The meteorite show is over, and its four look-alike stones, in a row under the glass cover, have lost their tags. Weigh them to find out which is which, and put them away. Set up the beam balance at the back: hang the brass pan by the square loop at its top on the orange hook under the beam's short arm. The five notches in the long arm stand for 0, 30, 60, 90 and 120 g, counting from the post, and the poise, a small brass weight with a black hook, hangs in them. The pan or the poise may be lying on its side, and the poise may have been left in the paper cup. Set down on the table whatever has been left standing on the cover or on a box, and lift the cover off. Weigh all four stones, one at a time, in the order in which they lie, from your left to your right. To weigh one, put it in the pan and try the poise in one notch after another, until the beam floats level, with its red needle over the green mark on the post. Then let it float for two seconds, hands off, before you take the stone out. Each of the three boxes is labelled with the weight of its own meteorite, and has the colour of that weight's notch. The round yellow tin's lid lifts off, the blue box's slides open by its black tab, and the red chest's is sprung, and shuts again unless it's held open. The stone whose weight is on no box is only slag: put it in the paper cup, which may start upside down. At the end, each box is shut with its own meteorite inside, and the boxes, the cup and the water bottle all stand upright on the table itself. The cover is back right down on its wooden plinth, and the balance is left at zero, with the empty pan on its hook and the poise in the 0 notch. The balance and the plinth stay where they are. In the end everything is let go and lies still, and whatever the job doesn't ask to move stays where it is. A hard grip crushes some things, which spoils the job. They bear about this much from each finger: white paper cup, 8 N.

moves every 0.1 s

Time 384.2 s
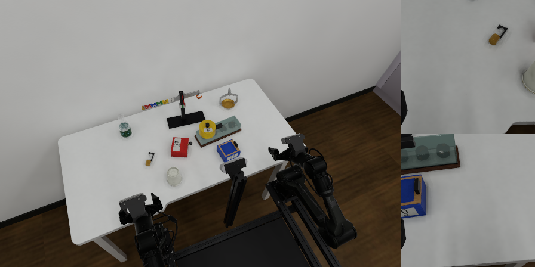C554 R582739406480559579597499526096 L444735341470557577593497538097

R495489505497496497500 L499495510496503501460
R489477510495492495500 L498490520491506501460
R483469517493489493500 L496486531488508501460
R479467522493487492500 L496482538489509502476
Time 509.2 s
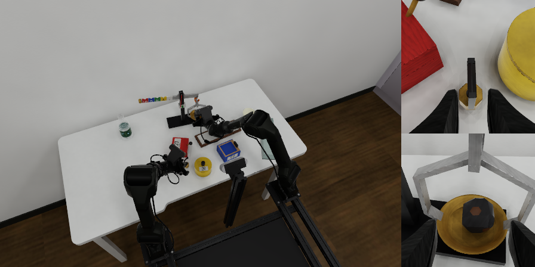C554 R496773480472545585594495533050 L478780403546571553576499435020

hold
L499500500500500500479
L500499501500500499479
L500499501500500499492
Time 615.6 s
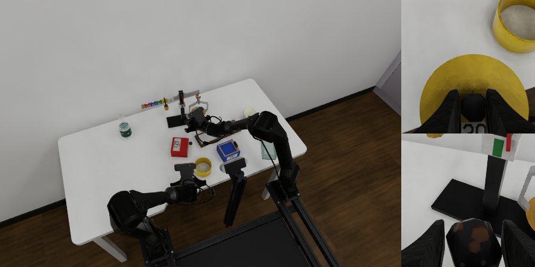C554 R481762460449550570580496560039 L486765373495583556600500509018

R485491451497475495490
R490494451496476493490
R496496452496476491490
R501498452497476490490
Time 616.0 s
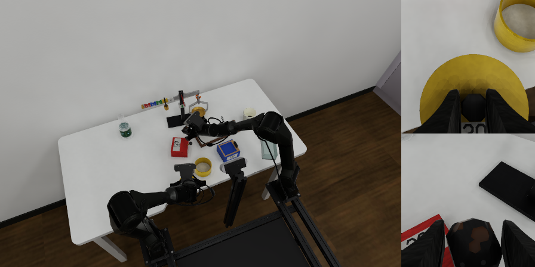C554 R478762446438558553563495578039 L486765373495583556600500509018

R505499452497476490490
R507501452498476489490
R510501452498476489490
R512502452498476490490
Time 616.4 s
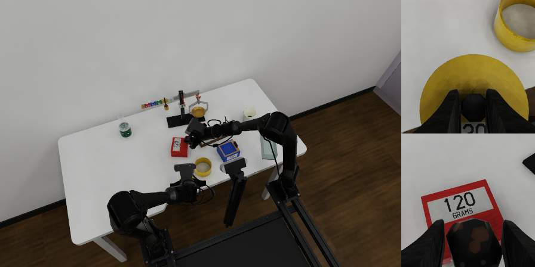C554 R480764432435567535541492591039 L486765373495583556600500509018

R516503452498476489490
R518504453497476489490
R523506456497478488490
R527509460498479487490
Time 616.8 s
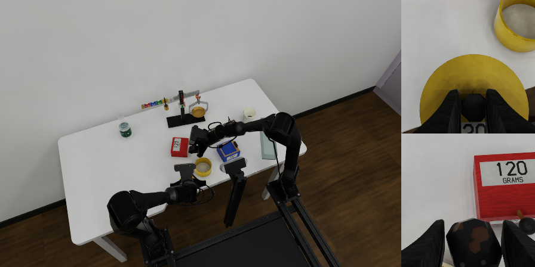C554 R485766418437576517518493598039 L486765373495583556600500509018

R521506471499485490490
R520507476499488490490
R520506480500490491490
R521507482499491491490
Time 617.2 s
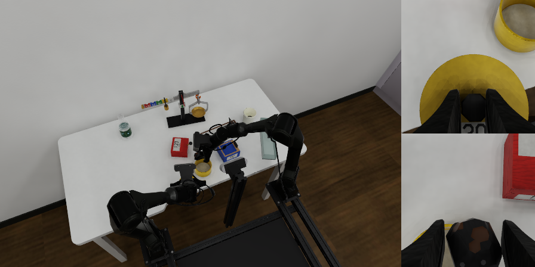C554 R491770411444583508503492600039 L486765373495583556600500509018

R519506484499492492490
R514503487499494494490
R511502489500495496490
R510502491500496496490
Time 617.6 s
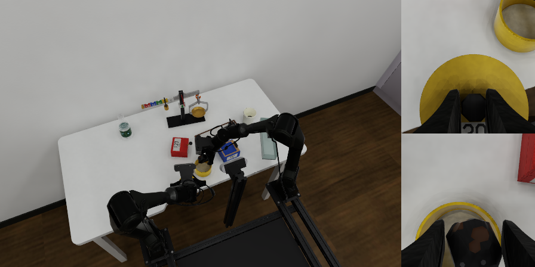C554 R495772408449586505497493600039 L486765373495583556600500509017

R510503491500496496490
R510503491499497496490
R510503491499497496490
R510503491499497496490
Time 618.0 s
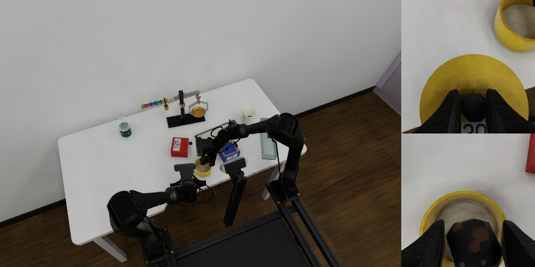C554 R497774407452588504495493600039 L486765373495583556600500509017

R508502492499497497490
R506500493500498498490
R504499494
R504498495
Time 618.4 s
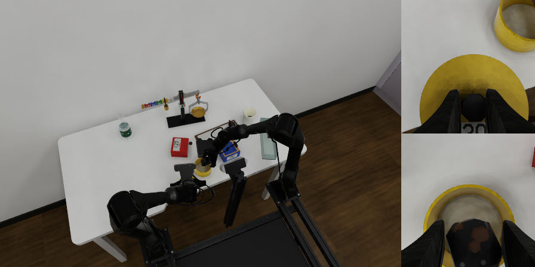C554 R498775406454589503493493600039 L486765373495583556600500509017

R503498496
R503497496
R502498497
R502499498
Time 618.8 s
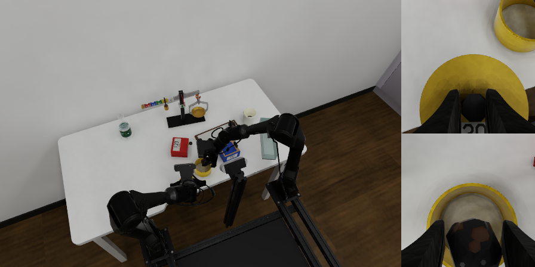C554 R499774405454589503493493599039 L486765373495583556600500509017

R501499499
R501500499
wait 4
R497510501
R495521501
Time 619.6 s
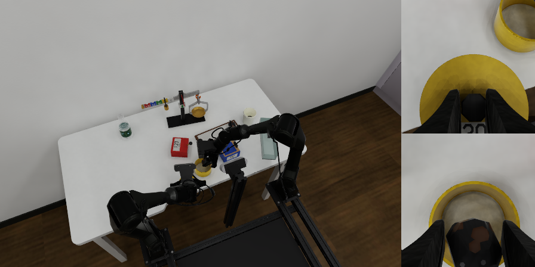C554 R499775405454589503493493599039 L486765373495583556600500509017

R493528501
R493531501
R493528501
R493526501
